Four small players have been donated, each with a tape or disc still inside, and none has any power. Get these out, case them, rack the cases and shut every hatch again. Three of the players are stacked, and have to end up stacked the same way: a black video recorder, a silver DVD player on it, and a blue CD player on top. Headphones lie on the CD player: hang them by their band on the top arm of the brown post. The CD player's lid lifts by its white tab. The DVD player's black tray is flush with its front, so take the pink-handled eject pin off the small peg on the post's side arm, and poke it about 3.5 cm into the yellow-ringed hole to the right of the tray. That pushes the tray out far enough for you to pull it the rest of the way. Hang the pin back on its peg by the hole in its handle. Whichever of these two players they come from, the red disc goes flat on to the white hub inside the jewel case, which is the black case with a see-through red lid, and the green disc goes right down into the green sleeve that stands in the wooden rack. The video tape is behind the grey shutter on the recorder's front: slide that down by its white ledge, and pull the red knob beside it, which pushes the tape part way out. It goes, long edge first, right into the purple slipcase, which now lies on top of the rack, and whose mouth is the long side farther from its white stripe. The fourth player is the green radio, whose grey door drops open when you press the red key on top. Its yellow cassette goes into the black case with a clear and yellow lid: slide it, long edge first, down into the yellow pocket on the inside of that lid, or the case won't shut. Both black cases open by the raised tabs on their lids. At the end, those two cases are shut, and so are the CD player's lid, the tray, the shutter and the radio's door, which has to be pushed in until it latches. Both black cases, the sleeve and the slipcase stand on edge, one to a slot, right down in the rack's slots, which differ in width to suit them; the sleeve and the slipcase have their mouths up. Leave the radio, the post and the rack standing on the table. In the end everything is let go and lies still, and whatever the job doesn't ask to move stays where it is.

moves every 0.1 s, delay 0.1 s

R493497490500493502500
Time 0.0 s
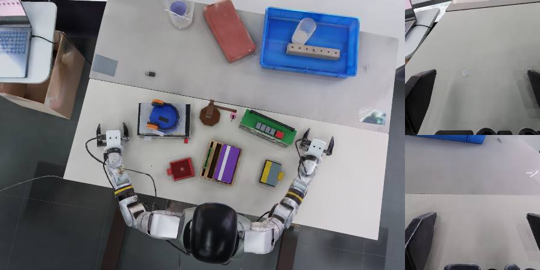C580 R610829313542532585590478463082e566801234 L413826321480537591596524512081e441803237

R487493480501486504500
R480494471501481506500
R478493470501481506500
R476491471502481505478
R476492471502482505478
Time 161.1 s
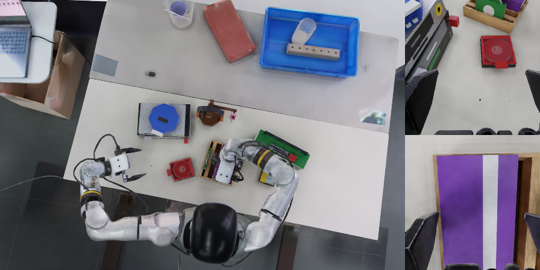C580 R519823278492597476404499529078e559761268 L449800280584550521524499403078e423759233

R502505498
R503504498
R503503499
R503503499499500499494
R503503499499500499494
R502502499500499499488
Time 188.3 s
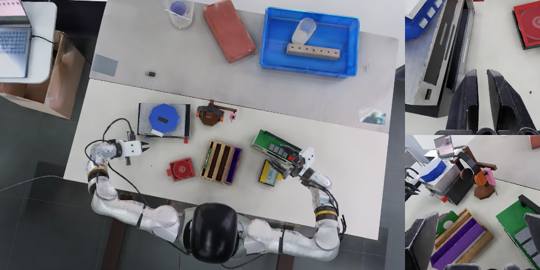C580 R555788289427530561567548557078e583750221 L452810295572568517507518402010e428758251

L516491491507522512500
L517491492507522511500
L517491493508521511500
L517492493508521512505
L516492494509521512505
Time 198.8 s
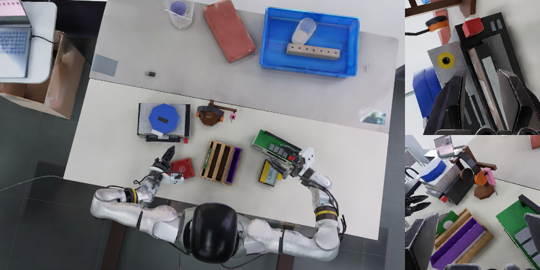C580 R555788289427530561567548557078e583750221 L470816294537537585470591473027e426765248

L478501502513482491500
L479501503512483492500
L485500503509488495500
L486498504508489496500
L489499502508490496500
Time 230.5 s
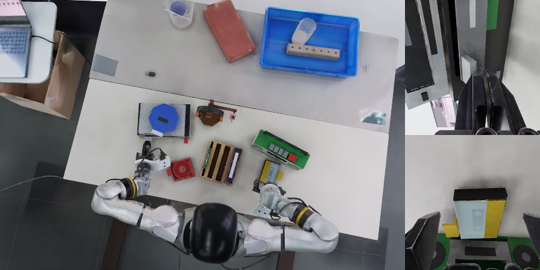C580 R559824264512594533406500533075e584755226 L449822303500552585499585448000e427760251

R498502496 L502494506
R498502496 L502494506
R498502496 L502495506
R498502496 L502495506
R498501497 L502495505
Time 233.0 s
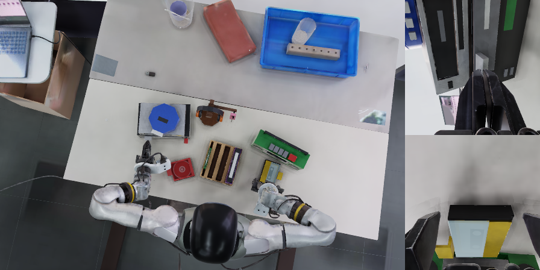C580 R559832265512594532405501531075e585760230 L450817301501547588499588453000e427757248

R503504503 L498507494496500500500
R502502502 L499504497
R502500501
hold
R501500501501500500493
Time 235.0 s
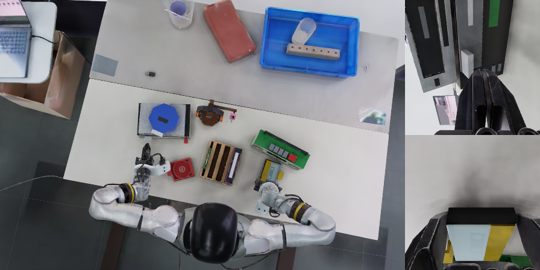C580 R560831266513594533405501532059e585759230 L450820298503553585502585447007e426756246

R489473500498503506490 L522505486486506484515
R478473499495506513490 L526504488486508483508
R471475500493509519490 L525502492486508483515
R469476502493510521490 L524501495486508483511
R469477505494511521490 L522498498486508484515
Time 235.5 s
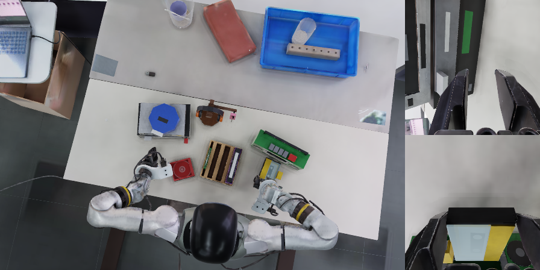C580 R551820267497597526411486543059e584754228 L459822293526568569513568428030e426754243

R471476509494512521490 L521497499486507484511
R472474510494512521490 L521494500486506483516
R473473512494512521490 L521493500486506483511
R474472511494512522490 L521491499486506482517
R474472512495511522490 L520490497486506483512
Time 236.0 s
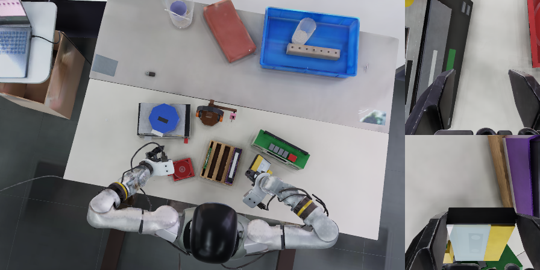C580 R541811270476595520426468559059e584753229 L468821290547572550518548414052e426753243

R475470512495512522490 L517489495486505482518
R475469513495511522490 L517489494487505482513
R475469514494512522490 L514491491488504481517
R475469514494511522490 L511495485487503481511
R475470515493512521490 L503499479487501481506
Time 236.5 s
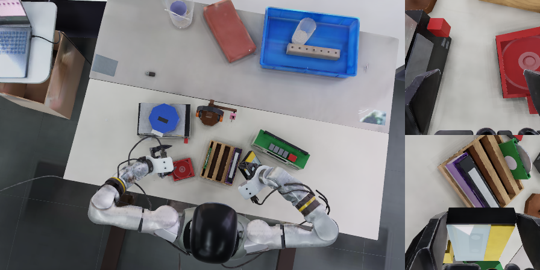C580 R531799274450585517452457576059e584752232 L474819284570565528519520404080e426756246

R475470515493512521490 L498502476487500481500
R477475514493511519490 L491511478490497483500
R479479512494509517490 L487519481492495485500
R480482511495508514490 L483522484495494488500
R477484513494509515490 L487512495499495493500
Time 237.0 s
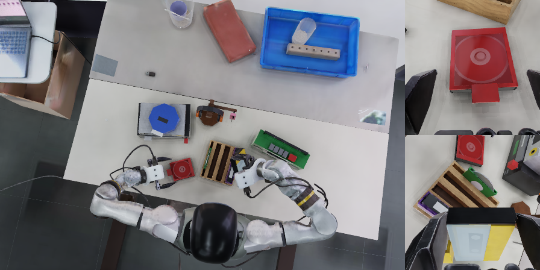C580 R523793278435575515472459587059e583754236 L471826273583552519523499403080e426762249

R474486514492511517490 L491502503502496498500
R474491514491513518490 L496497506502497499500
R475494514490514517490e497515516 L497499504
R479502511488514515490e497517514 L497499504
R481506510488514515490 L497500503
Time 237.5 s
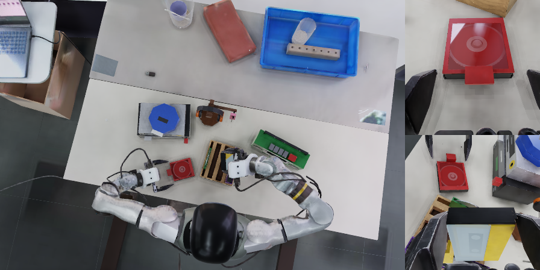C580 R512794282423562516500475597059e582758242 L470827273584550522526500403080e427766250

R489508510490515512490 L498500502
R492512506490513510490
R495511503491510507490
R497507502494507505490
R499504502496506504490
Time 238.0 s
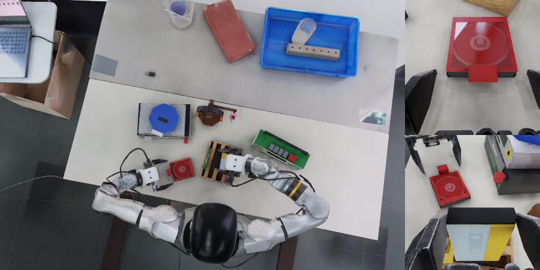C580 R511801283421558521519491598059e582764244 L469827274584550523527500404080e427766250

R499503502497505504490
R499502502497504504490
R499500502498503503490
R498499502498503503490
R498499502498503504490
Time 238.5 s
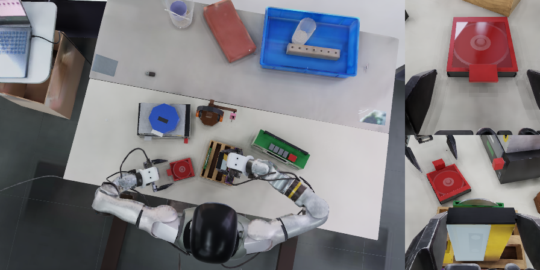C580 R512805283422559522525497597059e582765243 L469827274584550523527500404080e427766250

R498499502498503503490
R497496502500501503490
R496493503502500503490
R496493503502500503490
R495492503502500503490
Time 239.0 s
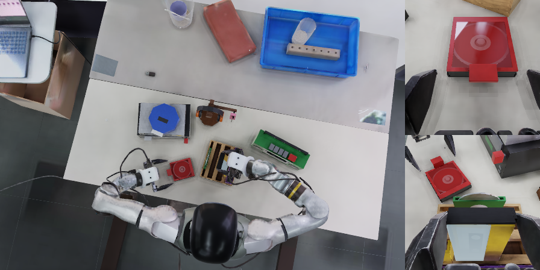C580 R513807282423559522528501596059e582766243 L469827274584550523527500404080e427766250

R495492503503499503490
R495492503502499503490
R496492502502499503490
R498495502
R498496501
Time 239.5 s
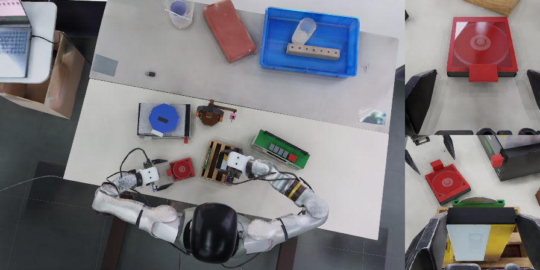C580 R512805283421557523528500596059e582766243 L469827274584550523527500404080e427766250

R499498501
hold
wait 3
R499503500
R499506501500500499490
R500505501
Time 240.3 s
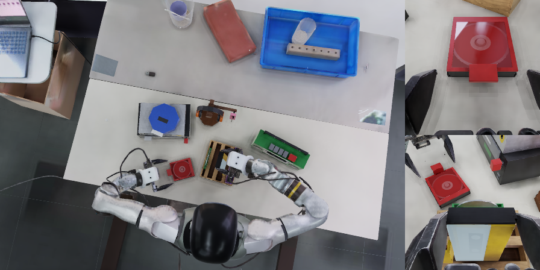C580 R511805283420556523527500596059e582766243 L469827274584550523527500404080e427766250

R501508501
R502511500
R502510500
R502507500
R501504500
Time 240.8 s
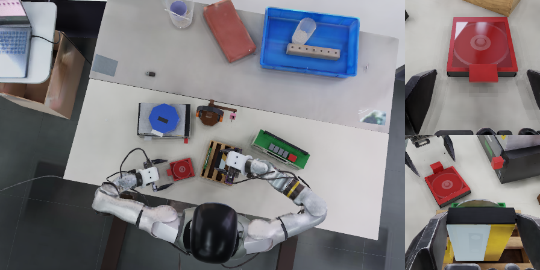C580 R511807284421556522528501596059e581767244 L469827274584550523527500404080e427766250

R499504500
R497503500
R498504500
R500504500
R501506500
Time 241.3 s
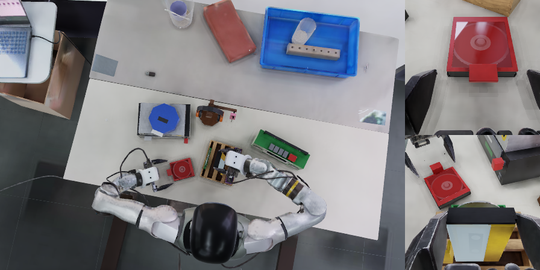C580 R510807284421556522527500596059e581768244 L469827274584550523527500404080e427766250

R503508499
R505509498501500502490
R508509498502500506490
R508508498501500504490
R509509497501500504490
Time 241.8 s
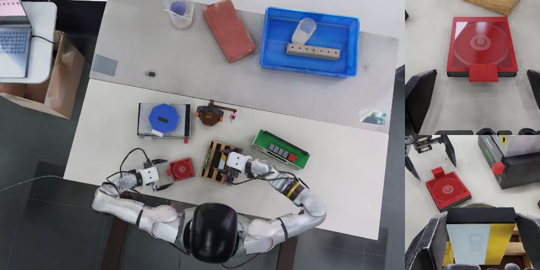C580 R510807283416549523526500597059e582769243 L469827274584550523527500404080e427766250

R510510497501501505490
R509509497501501505490
R509510497501501504490
R510511497500501505490
R509512498500501504490
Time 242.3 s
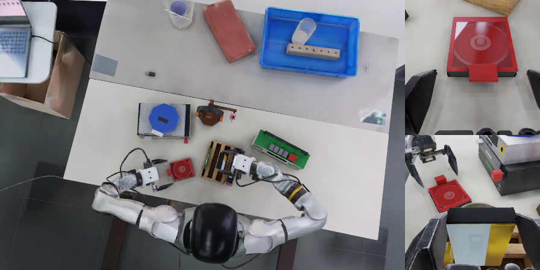C580 R513806283411537524526499597059e583772239 L469827274584550523527500404080e427766250

R507514498
R504512496501500500490
R503511496
R503510496
R502508496
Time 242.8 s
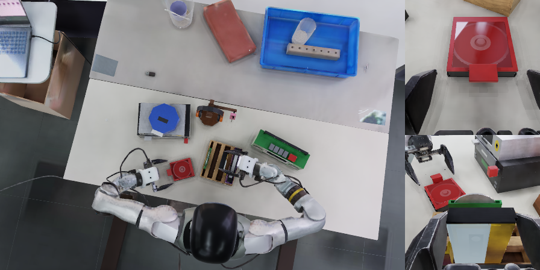C580 R514810283410535527528499596059e582774238 L469827274584550523527500404080e427766250

R502507496
R502507496
R502507496
R502506496
R502506497
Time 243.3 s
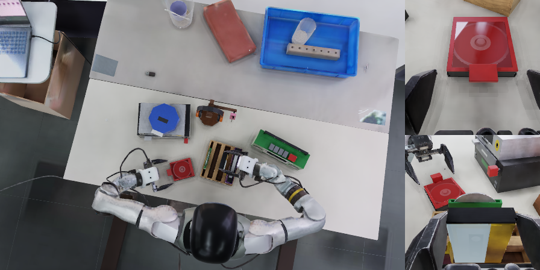C580 R514810283410535527528498596059e582775238 L469827274584550523527500404080e427766250

R502505498
R501504498
R501502499
hold
hold
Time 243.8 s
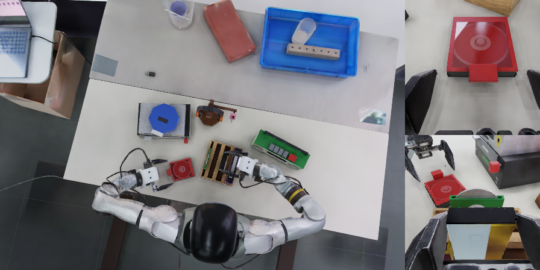C580 R515811283411536526528499596059e583774238 L469827274584550523527500404080e427766250

hold
R500499500500500500514 L503494498503501497500
R499498500500500501510 L505488496507502494500
R497496501501500502506 L495496497502501498500
R496495501 L484506500496501504500
R506492498 L485508503495499505500
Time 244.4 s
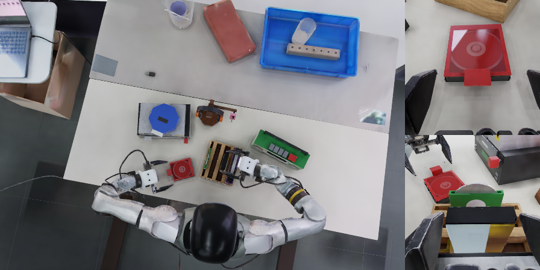C580 R516812283411538527529500596068e583773237 L468825273585547523525501403080e426766250

R516488494 L492505501497499503500
R526482493 L498502500
R530475494500499503500
R523476496500499503500
R522473499500499503500
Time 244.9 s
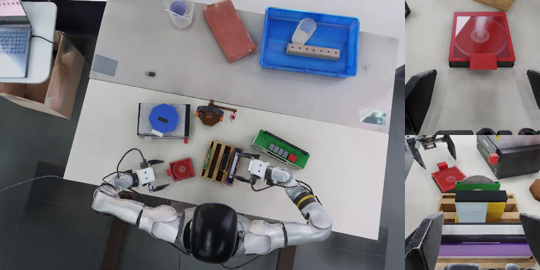C580 R527807279411539525527500596068e585766231 L466826273584550522526500403080e426766250

R523471500501500503500
R527467500
R527465500502501503500
R527465499501501503500
R525466500502502502500
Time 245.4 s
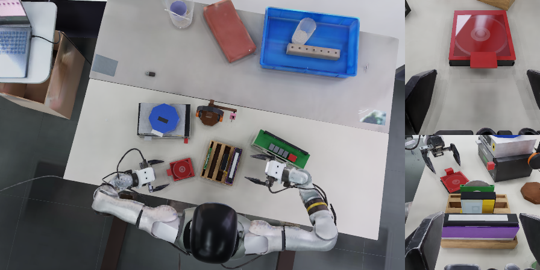C580 R539793276411539523525502597068e585756226 L466827273584550522526499403080e426766250

R517475502502501502500
R514479502503502502500
R514481502503502502500
R514481501503502501500
R512483502502502501500
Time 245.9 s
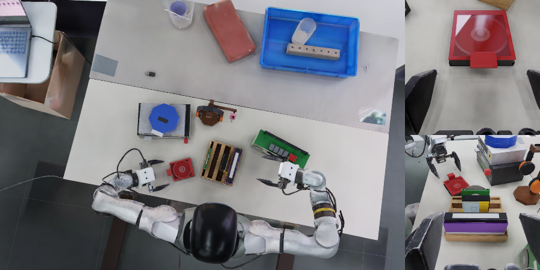C580 R544787275410538523526501597068e584751223 L466827273584550522526499403080e426766250

R510485503502502501500
R509487503502503501500
R509489503502503501500
R509489503502502501500
R508490503502502501500
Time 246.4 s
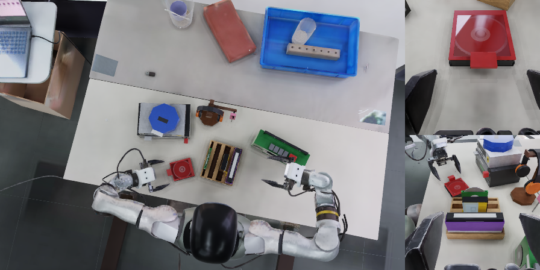C580 R547782274410537524526501597068e583749221 L466827273584550522526499403080e426766250

R508490503502502501500
R506492503502502501500
R505494504502502501500
R504495505502502500500
R503496505502503500500
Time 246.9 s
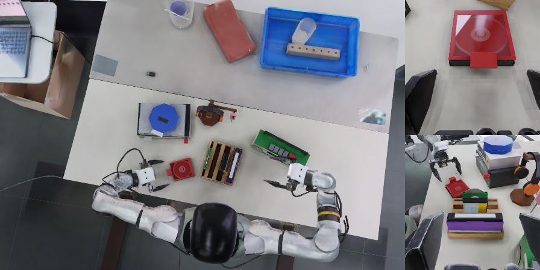C580 R548781274410537524526501597068e582748221 L466827273584550522526499403080e426766250

R503496504502502500500
R503496504
R502497503
R501498503
hold
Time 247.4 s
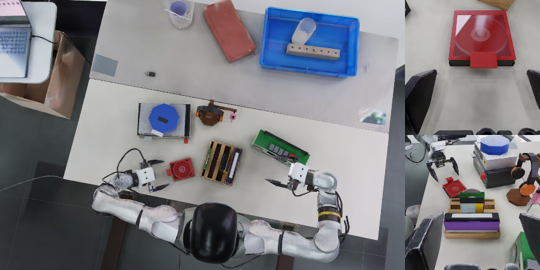C580 R549780275411537526527500596068e582748221 L466827273584550522526499403080e427767250

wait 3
L508505502
L515509504
L518511504
L517508504
L513506503
